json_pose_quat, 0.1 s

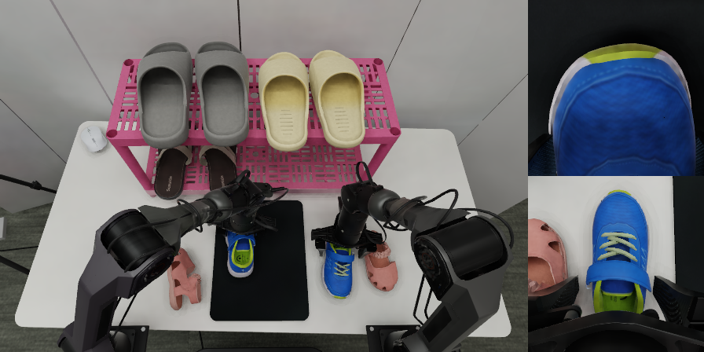R 220 -208 39, -26 0 -97, 7 100 -2, 91. L 274 46 31, -3 9 -100, -2 -100 -9, 70. Camera 2 -3 866, 46 -1 -89, 0 -100 1
{"right": {"position": [0.220, -0.208, 0.039], "rotation": [0.129, -0.037, -0.991, 0.007], "gripper": 0.091}, "left": {"position": [0.274, 0.046, 0.031], "rotation": [0.046, -0.999, 0.010, 0.016], "gripper": 0.070}}

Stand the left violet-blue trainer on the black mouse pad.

{"right": {"position": [0.218, -0.205, 0.031], "rotation": [0.130, -0.040, -0.991, -0.001], "gripper": 0.092}, "left": {"position": [0.273, 0.043, 0.024], "rotation": [0.044, -0.999, 0.010, 0.013], "gripper": 0.030}}
